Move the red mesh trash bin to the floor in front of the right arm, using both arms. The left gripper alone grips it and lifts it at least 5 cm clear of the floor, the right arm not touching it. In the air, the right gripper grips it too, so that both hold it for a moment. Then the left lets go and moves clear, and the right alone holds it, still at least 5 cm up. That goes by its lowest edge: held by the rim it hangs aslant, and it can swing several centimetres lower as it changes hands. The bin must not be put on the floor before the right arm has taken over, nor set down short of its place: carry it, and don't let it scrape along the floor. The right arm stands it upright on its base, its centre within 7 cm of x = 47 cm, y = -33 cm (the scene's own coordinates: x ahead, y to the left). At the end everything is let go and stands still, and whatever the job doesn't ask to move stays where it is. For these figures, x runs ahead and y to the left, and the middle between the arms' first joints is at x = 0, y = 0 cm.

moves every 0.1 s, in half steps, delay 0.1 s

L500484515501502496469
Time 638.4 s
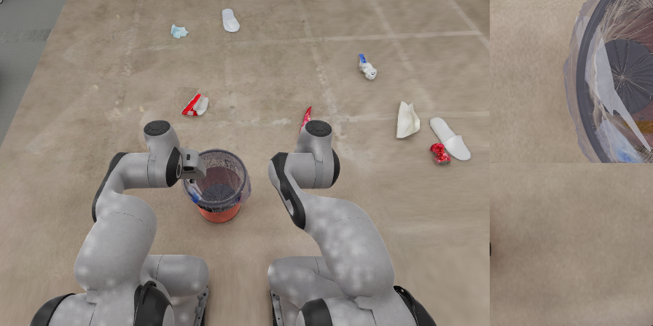C559 R545720363501600500600499499078e546634248 L441722362502600495600498502079e441634250

L502468528504502495469
L502468544505504491484
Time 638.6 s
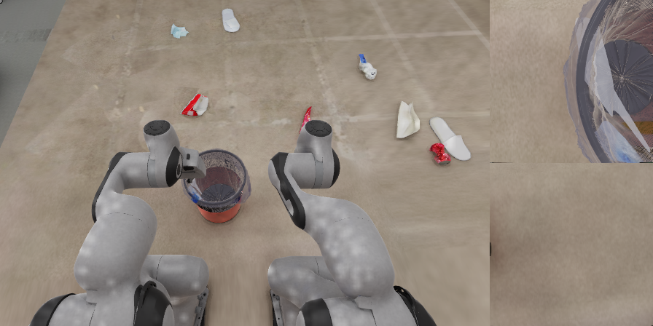C559 R545720363501600500600499499078e546634248 L441721363503600495600498502053e441634250

L504476551503506488506
L506492550499506487505
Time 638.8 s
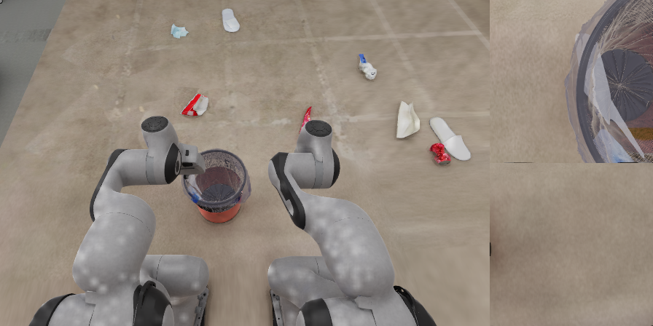C559 R545720363501600500600499499078e546634248 L441717365503600498600497502045e441634250

L509504548497506489500
L510510545496506491500
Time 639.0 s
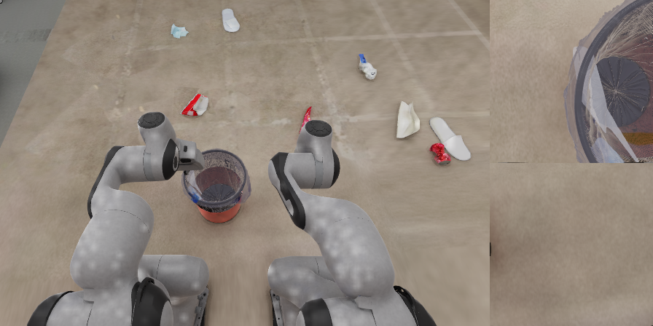C559 R545720363501600500600499499078e546634248 L441715368505600500600495501047e440633252

L508512536496506493500
L508516529496504493500
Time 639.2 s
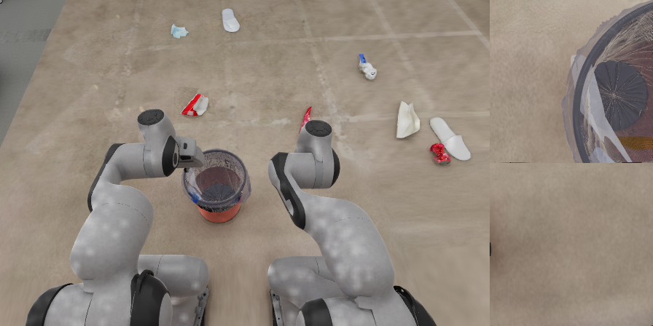C559 R545720363501600500600499499078e546634248 L441716370506600500600494501046e440632255

L507518525498504493500
L507520525498504491500
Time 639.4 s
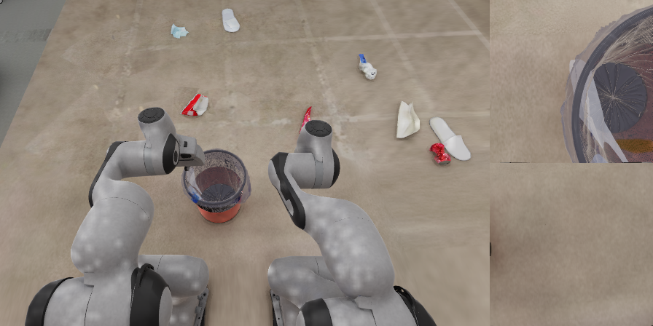C559 R545720363501600500600499499078e546634248 L441716372507600499600493500046e440631257

L507522525498504491500
L508522523498504491500
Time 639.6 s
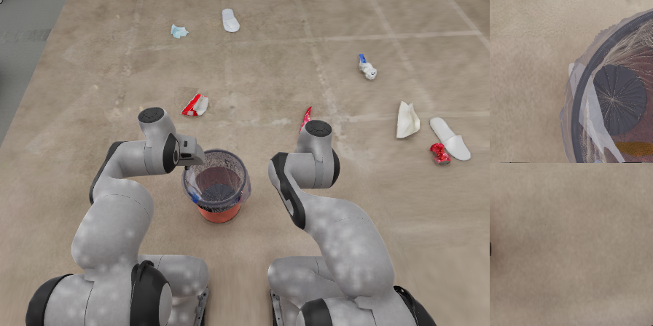C559 R545720363501600500600499499078e546634248 L441717373507600500600493500046e440631258

L507518521498504493500
L508514517497504495500
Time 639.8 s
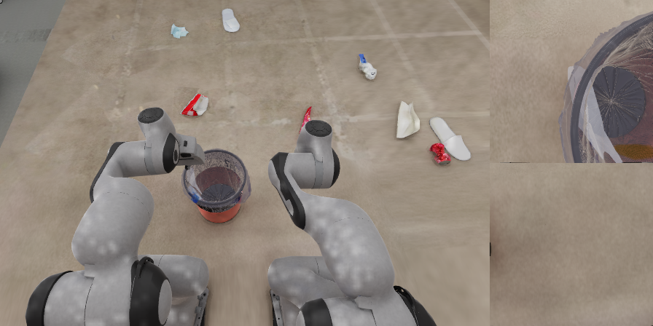C559 R545720363501600500600499499078e546634248 L441718374508600500600492500046e440631259

L507510512497504495500
L507508512497504495500
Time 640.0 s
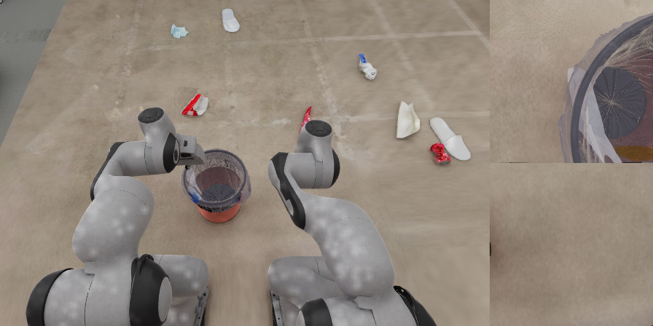C559 R545720363501600500600499499078e546634248 L441718374508600500600492500046e439630260

L507508510497504495500
L505508510497504495500
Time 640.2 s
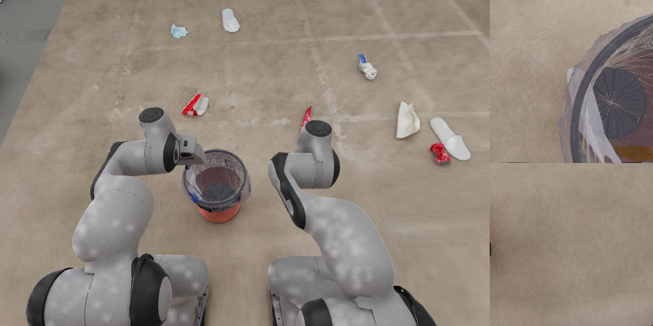C559 R545720363501600500600499499078e546634248 L441718374509600500600491499046e439630260

L505508510
L502506507
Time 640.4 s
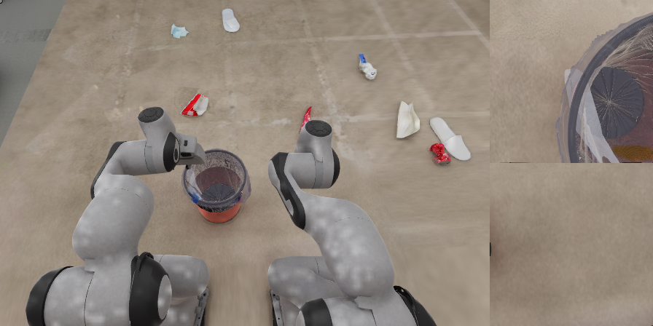C559 R545720363501600500600499499078e546634248 L442719375510600499600490498046e439630261

L503504505
hold
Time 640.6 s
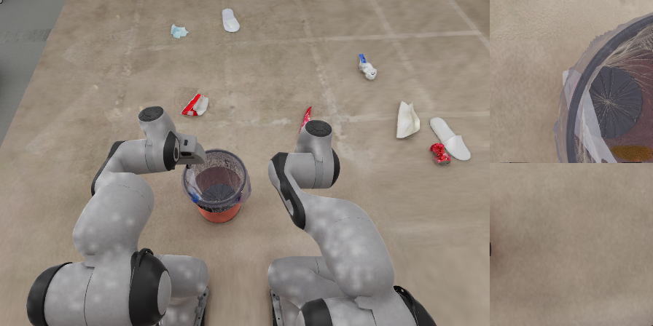C559 R545720363501600500600499499078e546634248 L442719375510599498599490498046e439630263

hold
hold
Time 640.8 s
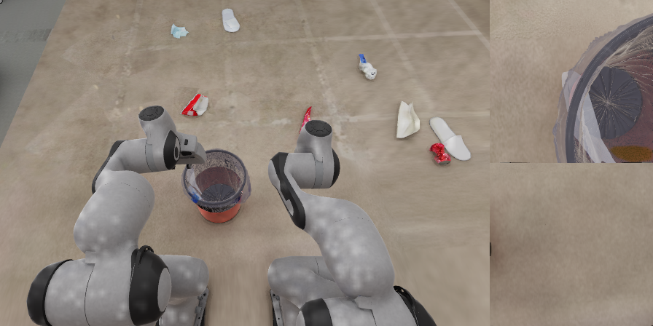C559 R545720363501600500600499499078e546634248 L442720376511599498599489498046e439629263

L499496498
L499498498
L499498498
L499498496
L499498496
L499498496
L499498496
L501520496
L504542495
L506568493
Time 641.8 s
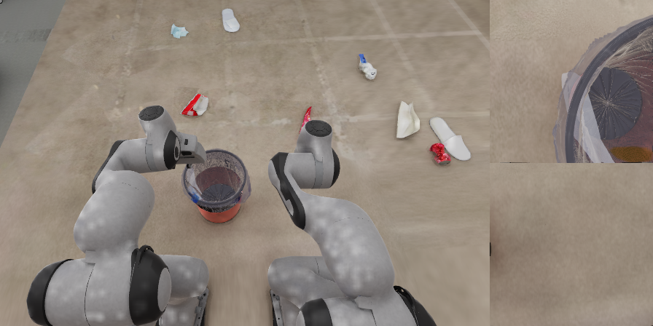C559 R545720363501600500600499499078e546634248 L442720376511599499599489498046e439629264

L506582493
L508584494
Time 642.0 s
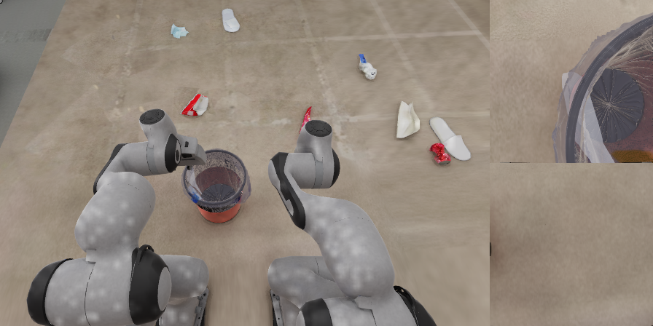C559 R545720363501600500600499499078e546634248 L442723376511599500599489498046e439629264

L507570498
L508558500
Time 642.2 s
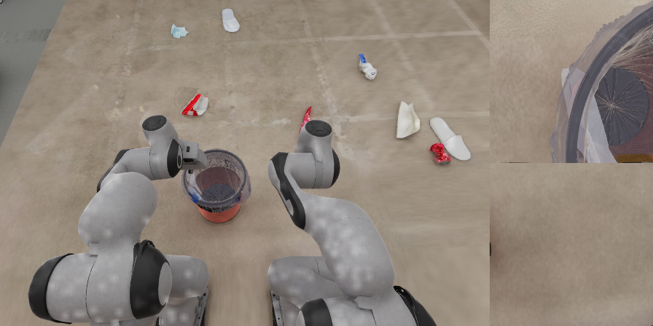C559 R545720363501600500600499499078e546634248 L442729375511599500599489498046e439629266

L508548502
L508542502
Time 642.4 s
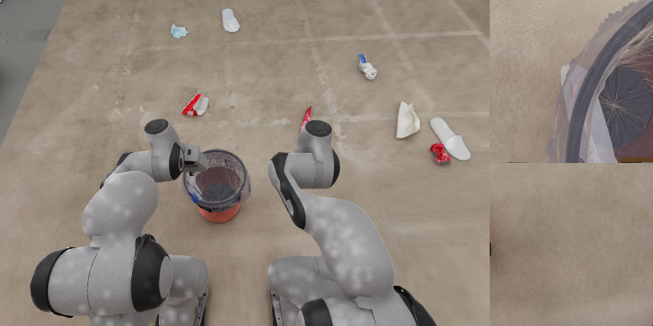C559 R545720363501600500600499499078e546634248 L443732375511599499599489498046e439628269

L506538500
L506536500
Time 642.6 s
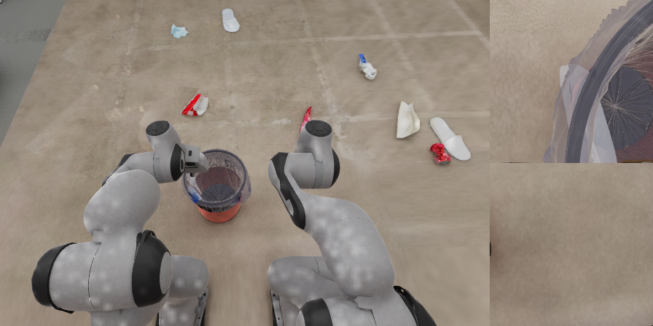C559 R545720363501600500600499499078e546634248 L443734375511599499599489498046e439628270

L504532499
L504532499
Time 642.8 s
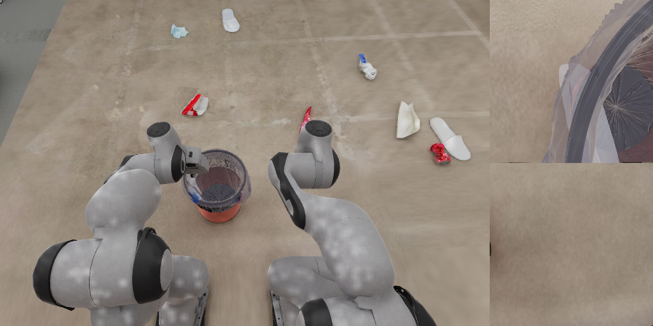C559 R545720363501600500600499499078e546634248 L443736375511599499599489498046e439628271

L506532500
L506530500
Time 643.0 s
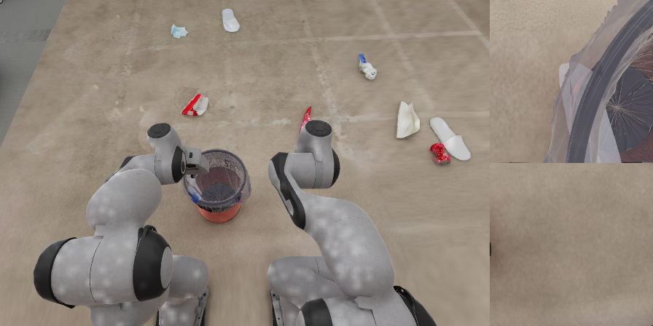C559 R545720363501600500600499499078e546634248 L443737375511599499599489498046e439628272

L506526500
L504520499
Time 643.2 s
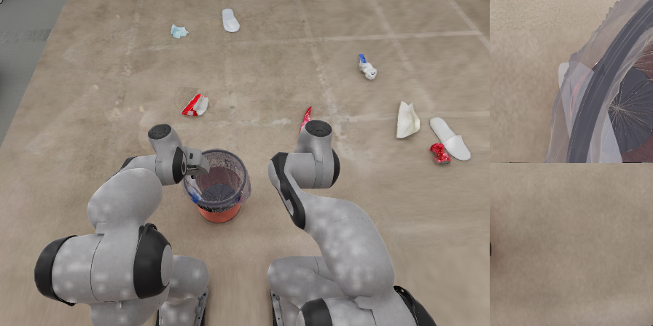C559 R545720363501600500600499499078e546634248 L443738375511599499599489498046e439628273

L504516499
L504514499
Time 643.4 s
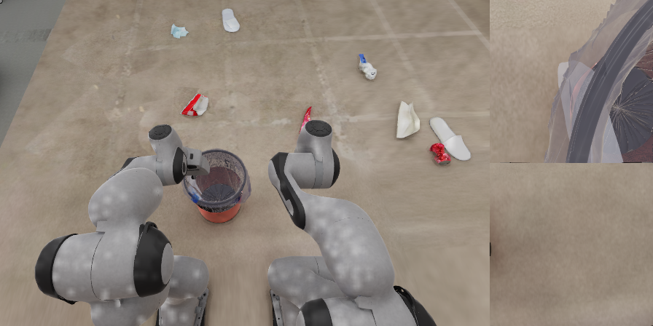C559 R545720363501600500600499499078e546634248 L443739375510599499599489498046e439628274

L504514499
L504514499
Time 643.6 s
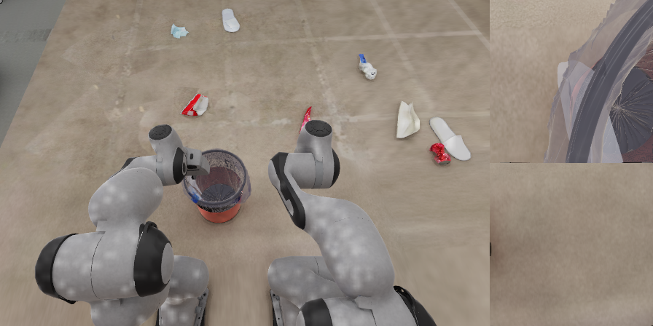C559 R545720363501600500600499499078e546634248 L443739375511599499599489498046e439628274

L502510499
L502506501
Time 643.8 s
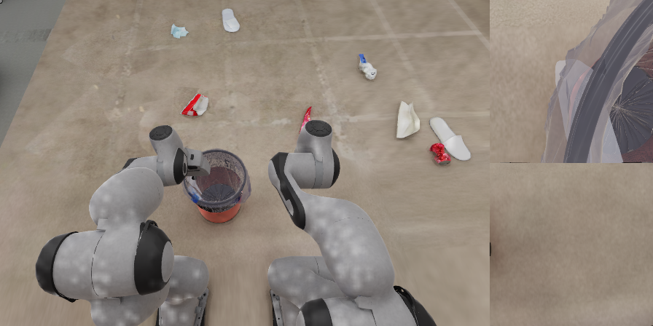C559 R545720363501600500600499499078e546634248 L444740375511599499599489498046e439627275

hold
hold
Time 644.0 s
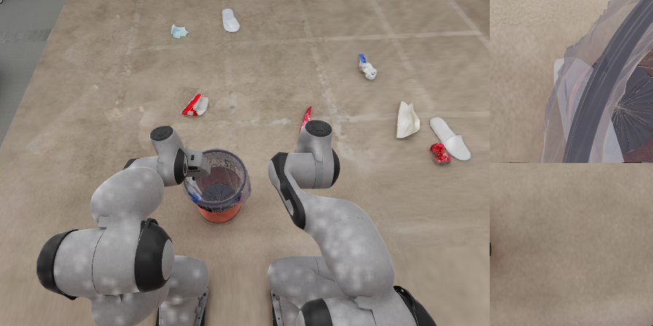C559 R545720363501600500600499499078e546634248 L444741375511599498599489498046e439627276

hold
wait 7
L500496500500500500460
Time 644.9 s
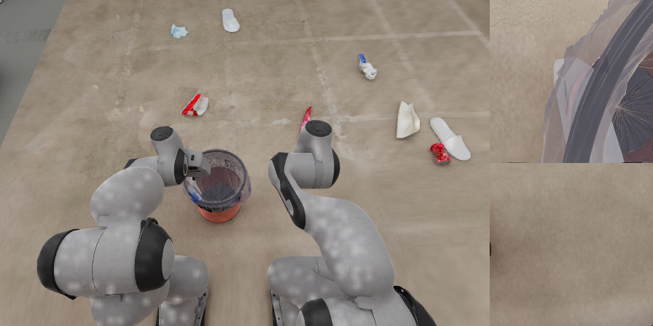C559 R545720363501600500600499499078e546634248 L444741375511599498599489498046e439627276

L500496500500500500460
L500498500500500500470
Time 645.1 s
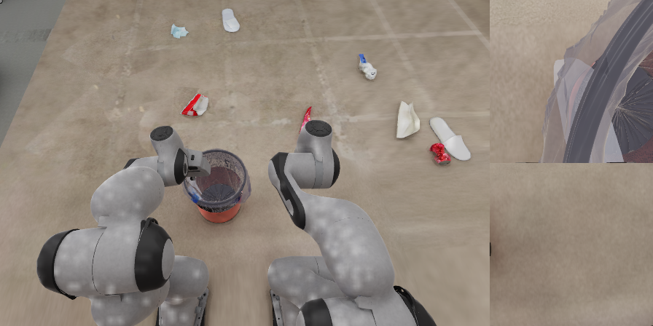C559 R545720363501600500600499499078e546634248 L444741375511599498599489498020e439627276

L500498500500500500491
L501498498500500500492
